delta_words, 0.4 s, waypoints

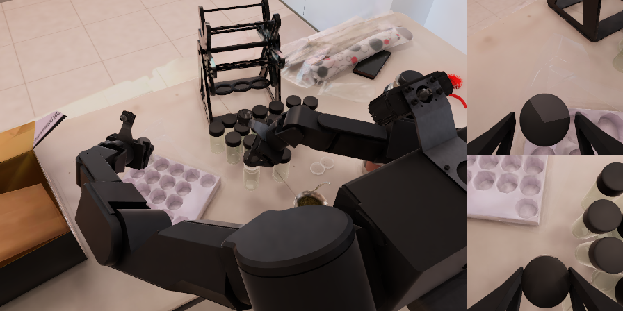R 44 772 661, -55 82 16, 29 0 96, 44. L -251 804 725, 26 57 78, 95 0 -33, 57. Camera 897, 0 76 65, 100 0 0

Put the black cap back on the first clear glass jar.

R left 1 down 8 close 7 L right 0 open 1
